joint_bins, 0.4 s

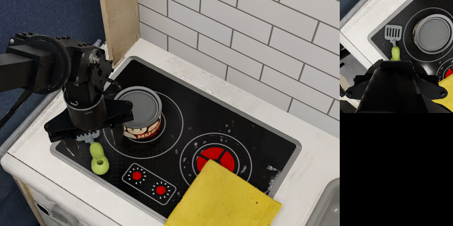R joints 15 7 39 1 43 -38, 247 67 62, 1 0 -100, 79 -61 1, 43. Camera 30 -191 635, 44 30 -84, 56 -83 0

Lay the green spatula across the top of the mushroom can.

127 146 132 129 110 125 200
